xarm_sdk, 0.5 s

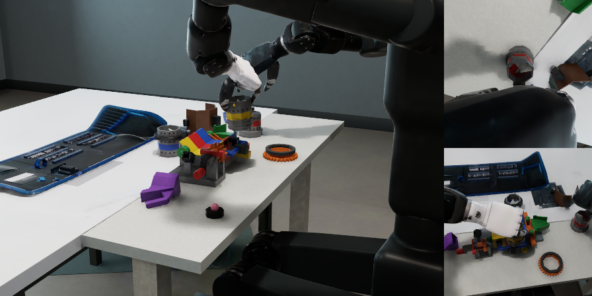R 525 -207 137, 21 -27 -94, 79 62 0, 65, tips -34 76 169, -36 157 179, -33 94 115, -52 95 113, -70 99 108. L 435 40 153, 39 -30 -87, -44 -89 11, 57, tips 3 82 166, 5 157 179, 14 99 111, 32 102 111, 50 107 111. Camera -226 1169 466, 50 -81 -30, -85 -53 0
right.set_servo_cartesian([524.7, -207.4, 137.4, 180.0, 19.8, 128.2])
right.set_gripper_position(646)
right.move_thumb(-33.6, 75.7, 169.4)
right.move_index(-36.1, 156.7, 178.6)
right.move_middle(-33.2, 93.7, 115.2)
right.move_ring(-51.9, 94.7, 112.6)
right.move_little(-70.2, 98.7, 108.5)
left.set_servo_cartesian([435.3, 40.0, 153.5, 173.1, -28.9, -23.2])
left.set_gripper_position(567)
left.move_thumb(2.9, 81.6, 165.9)
left.move_index(4.9, 157.0, 178.9)
left.move_middle(13.5, 99.0, 111.3)
left.move_ring(32.1, 102.1, 110.7)
left.move_little(49.7, 107.2, 110.6)

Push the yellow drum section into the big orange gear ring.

right.set_servo_cartesian([524.7, -207.4, 137.4, 180.0, 19.7, 128.2])
right.set_gripper_position(679)
right.move_thumb(-33.6, 76.5, 169.3)
right.move_index(-36.1, 156.5, 178.6)
left.set_servo_cartesian([386.4, -76.0, 113.0, 178.8, -31.9, -40.0])
left.set_gripper_position(119)
left.move_index(4.9, 156.4, 178.9)
